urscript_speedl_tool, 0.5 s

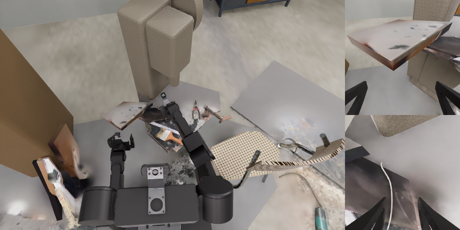R -45 1155 716, -23 83 51, 90 -2 44, 46. L -301 1148 524, -4 38 92, 100 -1 5, 99. Camera 1205, 0 86 50, 100 0 0

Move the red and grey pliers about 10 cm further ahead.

speedl(in_tool([-0.051, 0.119, -0.050, -0.25, 0.22, 0.27]), a=5) # right
rq_move(137) # right
speedl(in_tool([0.000, 0.000, 0.000, 0.00, 0.00, 0.00]), a=5) # left
rq_move(3) # left
